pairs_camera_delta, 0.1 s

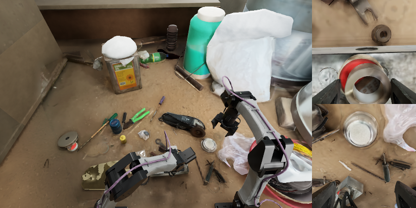R 345 145 810, -8 70 71, 72 53 -45, 65. L 92 347 852, 1 41 91, 100 -7 2, 53. Camera 916, -1 -64 -77

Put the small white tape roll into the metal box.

R: position x=+0 y=+0 z=+0 rotation rx=+0.0 ry=+0.0 rz=+0.0 grip=-1 | L: position x=+1 y=-17 z=-20 rotation rx=-0.2 ry=-0.4 rz=+0.1 grip=-1
